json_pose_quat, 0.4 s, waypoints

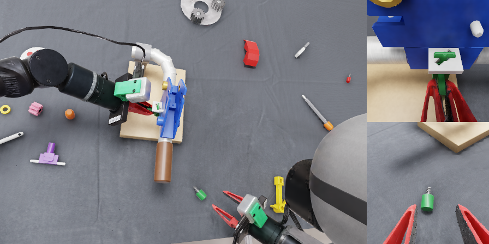R 165 -55 62, 63 58 -52, 69 -72 2, 36. L 382 116 108, -14 -84 -53, -99 16 0, 6. Camera 153 198 700, 31 -25 -92, -10 -97 24
{"right": {"position": [0.165, -0.055, 0.062], "rotation": [0.171, -0.808, -0.330, -0.457], "gripper": 0.036}, "left": {"position": [0.382, 0.116, 0.108], "rotation": [0.370, 0.567, -0.665, 0.314], "gripper": 0.006}}

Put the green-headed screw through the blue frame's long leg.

{"right": {"position": [0.173, -0.034, 0.022], "rotation": [0.161, -0.823, -0.283, -0.466], "gripper": 0.035}, "left": {"position": [0.381, 0.115, 0.106], "rotation": [0.370, 0.568, -0.665, 0.314], "gripper": 0.000}}
